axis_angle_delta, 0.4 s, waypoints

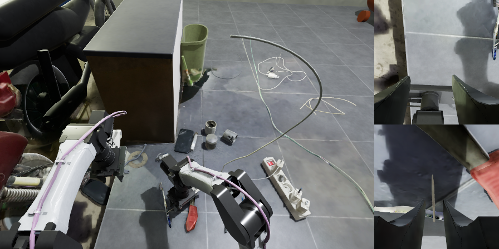R 247 32 16, -1 0 -100, -77 -64 1, 22. L 264 240 206, 21 2 -98, 10 -99 0, 52. Camera -44 -3 821, 68 0 -74, 3 -100 3

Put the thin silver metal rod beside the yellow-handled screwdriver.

right position: 0.0 0.0 0.0; rotation: -0.15 0.08 0.99 0.4; gripper: 0.0
left position: 0.0 0.0 0.0; rotation: -0.97 -0.02 -0.24 0.1; gripper: 5.2
